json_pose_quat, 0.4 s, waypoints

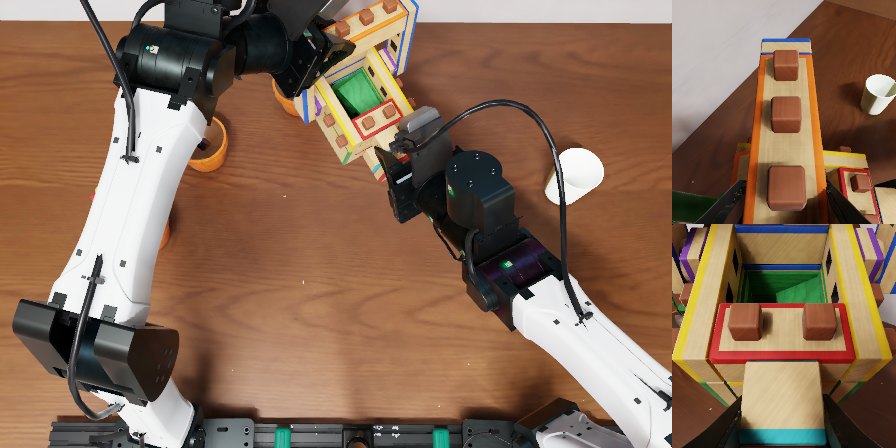R 368 -40 242, 79 49 -37, 53 -85 0, 32. L 443 31 365, 45 -73 -51, -85 -53 0, 31. Camera 24 31 901, 34 0 -94, 0 -100 0
{"right": {"position": [0.368, -0.040, 0.242], "rotation": [0.154, -0.795, -0.226, -0.541], "gripper": 0.032}, "left": {"position": [0.443, 0.031, 0.365], "rotation": [0.239, 0.759, -0.423, 0.433], "gripper": 0.031}}

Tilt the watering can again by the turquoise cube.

{"right": {"position": [0.366, -0.040, 0.240], "rotation": [0.156, -0.794, -0.231, -0.540], "gripper": 0.066}, "left": {"position": [0.442, 0.031, 0.365], "rotation": [0.243, 0.760, -0.422, 0.431], "gripper": 0.000}}
